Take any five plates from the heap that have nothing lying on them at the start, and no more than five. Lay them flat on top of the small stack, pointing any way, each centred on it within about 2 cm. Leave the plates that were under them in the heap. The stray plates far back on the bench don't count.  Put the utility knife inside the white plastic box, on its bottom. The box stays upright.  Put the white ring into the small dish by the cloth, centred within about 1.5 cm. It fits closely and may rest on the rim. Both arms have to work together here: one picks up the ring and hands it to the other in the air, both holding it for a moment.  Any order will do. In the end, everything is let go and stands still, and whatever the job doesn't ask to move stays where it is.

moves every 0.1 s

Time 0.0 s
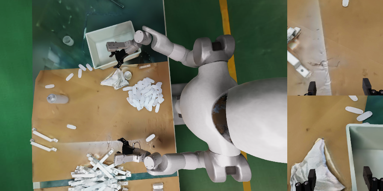C586 R456700320425560472465499594071e578692324 L466703186421561505507500600071e591690170

L499498504500501500500e498500500
L495493516501504502500e493500499
L489485533503509503500e486500497
L486478549504513504500e477500495
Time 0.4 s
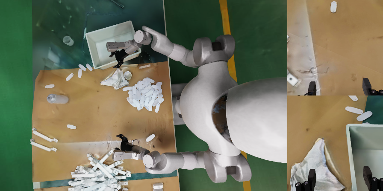C586 R456700320425560472465499594071e578692324 L463699196420558514515497599071e587690169

L486471561503516506500e471498494
L489467572503520507500e466496492
L495464580503523506500e461493491
L504464584501525506500e456490491
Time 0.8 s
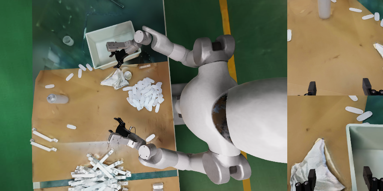C586 R456700320425560472465499594071e578692324 L461685227424550541545495589071e572688166

L514466586499528506500e454486490
L525472584497529505500e453481489
L533480577495529504500e452475488
L541491568492528503500e453471488
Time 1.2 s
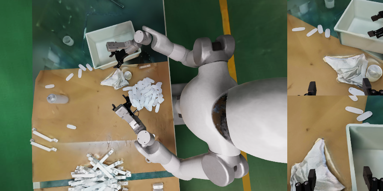C586 R456700320425560472465499594071e578692324 L474676261445549567578501563071e553680162

L545502554489527502500e455466489
L547513540487526501500e458462489
L545522524484523499500e462458489
L541530509482520498500e465455490
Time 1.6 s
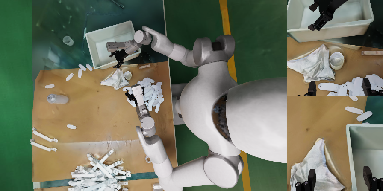C586 R456700320425560472465499594071e578692324 L494682277472563572595509530071e537664158

L534534494481517498500e471453490
L528537481481514497500e477452490
L521536471481510496500e481453491
L513533463481507496500e486455492
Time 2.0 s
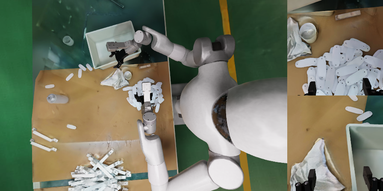C586 R456700320425560472465499594071e578692324 L507697269489582556599507509071e528646154

L508528459482505496500e490457494
L504524458484502496500e493461494
L501519460486500497500e496466495
L499514463488499497500e499471496
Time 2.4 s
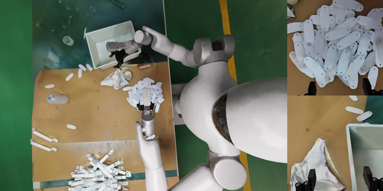C586 R456700320425560472465499594071e578692324 L510707252496593538600502504071e525631152

L498510469490499497500e500476497
L497506477493499498500e500483498
L498503486496499499500e501490498
L499501494e501496499
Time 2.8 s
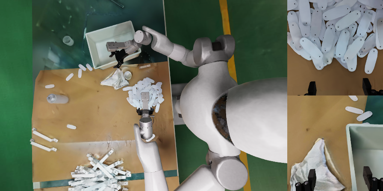C586 R456700320425560472465499594071e578692324 L509709245499595530600500505071e525625151

L499500498
hold
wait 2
L507510499497503501492
L515519499494505501492
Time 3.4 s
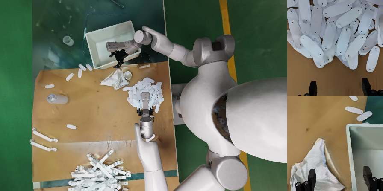C586 R456700320425560472465499594071e578692324 L510712244498596527600501504067e524625152

L523523500494507500487
L524523501494508500490e486493521
L524524500493508500486e484489525
L521522499492508501490
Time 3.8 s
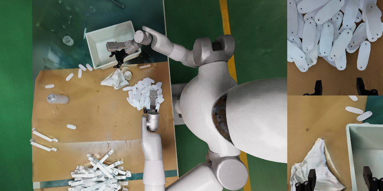C586 R456700320425560472465499594071e578692324 L519721244499599517600502493051e519624161

L522523500493508500486
L523524500494508500490e488501528
L514514500496504500494e490491522
L510511499496504500492
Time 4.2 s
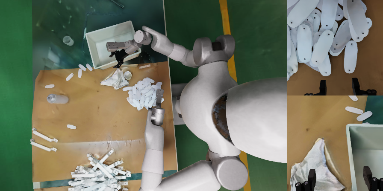C586 R456700320425560472465499594071e578692324 L526729244501600510599501485039e515624170

L509513500496504501493
L513515500496504500495e492497524
L510509500497503500500e493489522
L503506499497503502500
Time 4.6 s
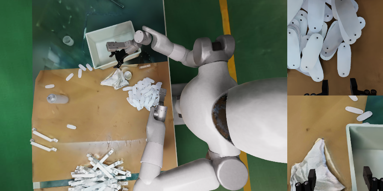C586 R456700320425560472465499594071e578692324 L530733243500600505598501480033e513623177

L505507500498503501500
L507507500498502500500
L506506500498502500500e497496514
L506506501e497495515
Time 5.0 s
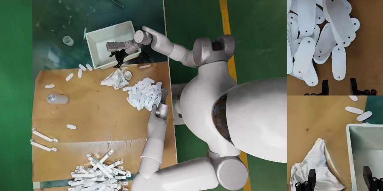C586 R456700320425560472465499594071e578692324 L533736243500600502597500478033e512624181

L503506500498502501500
L504506500498502500500
L504504500
L502502500
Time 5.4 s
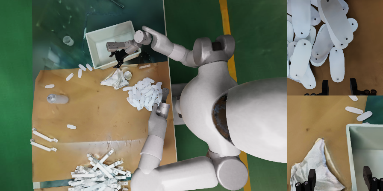C586 R456700320425560472465499594071e578692324 L534738243500600500597500476033e511624184

hold
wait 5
L499512499
L499525498
L501526498
